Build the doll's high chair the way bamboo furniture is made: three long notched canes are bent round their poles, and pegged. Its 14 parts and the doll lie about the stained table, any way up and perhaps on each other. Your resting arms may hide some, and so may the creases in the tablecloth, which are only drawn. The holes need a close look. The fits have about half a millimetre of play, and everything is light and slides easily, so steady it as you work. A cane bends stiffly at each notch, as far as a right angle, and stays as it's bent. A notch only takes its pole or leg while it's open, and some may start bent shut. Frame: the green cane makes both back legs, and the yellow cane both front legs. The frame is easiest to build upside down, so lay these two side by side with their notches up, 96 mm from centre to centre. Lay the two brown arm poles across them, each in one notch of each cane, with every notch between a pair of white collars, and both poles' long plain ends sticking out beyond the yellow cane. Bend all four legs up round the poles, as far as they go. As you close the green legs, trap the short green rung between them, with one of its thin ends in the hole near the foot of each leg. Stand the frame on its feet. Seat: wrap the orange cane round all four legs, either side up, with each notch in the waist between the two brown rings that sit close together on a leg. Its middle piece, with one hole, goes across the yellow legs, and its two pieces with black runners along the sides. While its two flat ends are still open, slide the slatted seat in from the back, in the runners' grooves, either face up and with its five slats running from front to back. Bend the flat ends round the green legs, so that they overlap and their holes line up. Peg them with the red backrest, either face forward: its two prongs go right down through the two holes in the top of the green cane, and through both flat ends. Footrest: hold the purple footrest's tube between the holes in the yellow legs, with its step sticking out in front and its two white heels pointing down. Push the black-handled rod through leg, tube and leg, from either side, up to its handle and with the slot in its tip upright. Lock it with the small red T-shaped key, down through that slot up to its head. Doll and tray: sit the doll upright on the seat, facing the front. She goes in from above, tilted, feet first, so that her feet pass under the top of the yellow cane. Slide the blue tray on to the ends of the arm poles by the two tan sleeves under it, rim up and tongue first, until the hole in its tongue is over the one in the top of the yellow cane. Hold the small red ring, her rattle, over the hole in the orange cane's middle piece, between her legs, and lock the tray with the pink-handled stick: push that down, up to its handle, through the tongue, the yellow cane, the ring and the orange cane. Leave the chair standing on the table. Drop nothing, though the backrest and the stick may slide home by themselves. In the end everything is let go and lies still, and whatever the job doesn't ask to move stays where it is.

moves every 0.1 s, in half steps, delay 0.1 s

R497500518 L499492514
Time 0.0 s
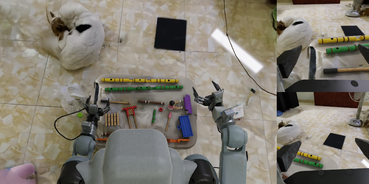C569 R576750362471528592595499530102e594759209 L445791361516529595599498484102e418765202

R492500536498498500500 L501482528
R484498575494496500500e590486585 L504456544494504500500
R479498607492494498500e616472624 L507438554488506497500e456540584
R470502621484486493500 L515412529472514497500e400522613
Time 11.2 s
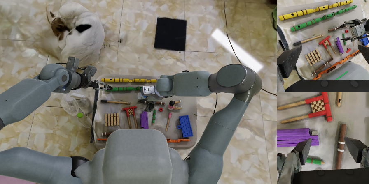C569 R506805354468595496496503600056e585668328 L458750356550585518584458466102e379643274

R516512625500504502476e501552520
R512510619502504504488
R508508588502502504494
R507508558
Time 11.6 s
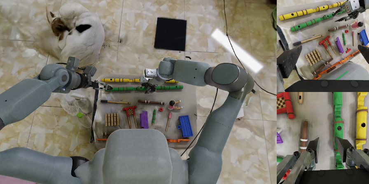C569 R509806376466594496497503600032e584675332 L458750356550585518584458466102e379643274

R503506524
R502502508
hold
hold
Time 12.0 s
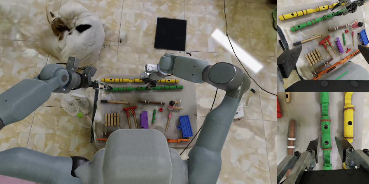C569 R509807379466594496498503600032e582677333 L458750356550585518584458466102e379643274

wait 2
R496514498500500500495
R492522498500500500495
R490524496
R492518500
R496510500
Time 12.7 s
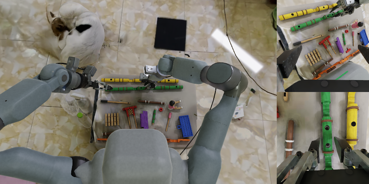C569 R508811379466594496498503600028e581679334 L458750356550585518584458466102e379643274

R496510500
R496512502
R494514500
R494514502
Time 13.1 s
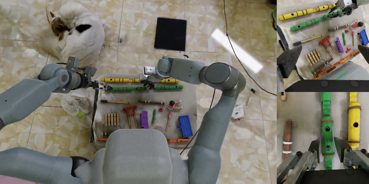C569 R507813379466594496498503600028e580681335 L458750356550585518584458466102e379643274

R496510500e506514500
R498504500502500500482e508510498
R500502500500502502482
R500500498500500500488
